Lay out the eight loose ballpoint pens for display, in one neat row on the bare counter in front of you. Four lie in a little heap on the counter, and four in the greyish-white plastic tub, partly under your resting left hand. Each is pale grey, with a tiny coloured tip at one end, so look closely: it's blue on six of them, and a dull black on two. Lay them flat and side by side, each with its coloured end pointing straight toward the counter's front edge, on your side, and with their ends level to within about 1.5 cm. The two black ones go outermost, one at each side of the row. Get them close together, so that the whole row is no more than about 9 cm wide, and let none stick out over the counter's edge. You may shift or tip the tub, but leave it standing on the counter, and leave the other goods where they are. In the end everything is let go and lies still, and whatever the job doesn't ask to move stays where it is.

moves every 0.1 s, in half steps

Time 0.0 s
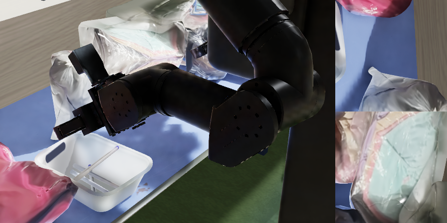C530 R517645585429558540550501587107e624585518 L449649494445560558572499570107e538586409

R519506482488506491460 L517502485495496487460
R538514463478510483460 L535502472488490477460
R544510457475514482460e516480495 L536496467487488475460e502486487
R546510456474514480460e515482502 L539498467487488475460e494492485
R547510458478512478460 L535498465484488477460
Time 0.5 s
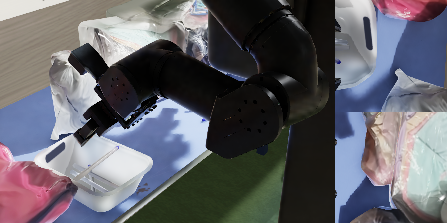C530 R528649575444576533559509580045e625583516 L458651487455577546564492577047e539584408

R544508460479514480469 L536498467486486476468
R543510458479516480485e487500475 L533496469486484476483e508516525
R544510460480518479495e485502479 L533496469486484476494e504522530
R541510464483516480500 L524496470485486483500
R531506470485514483500 L520496474487488487500
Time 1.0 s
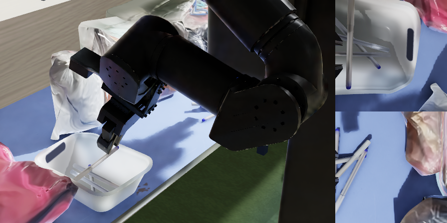C530 R539653563464590524572511569022e621583509 L469651479469591529551490585023e542589416

R522504478488512488500 L518496483492490486500
R513502495494508494500 L502498487494494494500
R515504494496506493500 L501502486493494497500
R517506490496506493500e506500506 L511502487494494494500e492502495
R514506489494506494500 L508504486494494494500
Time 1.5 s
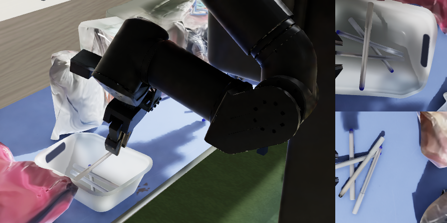C530 R543653559472594520577510563022e620584509 L472651475474594522545492589023e541591417

R515506491496504493500 L504502488495496496500
R510504494497504495500 L506500494497496495500
R508504490497504495500e507500512 L507502491495496496500
R509504492497504495500e508500514 L504502491495496496500e490500492
R511504491497502495500 L508502493497498495500e490498487
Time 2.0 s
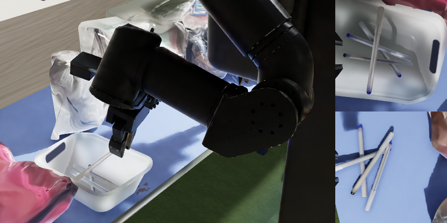C530 R546654557477596518579508560022e621584510 L475651474478596518542493590023e539592417

R510504497 L502504492
R503502498
Re508500514
Re508500514
R503502498
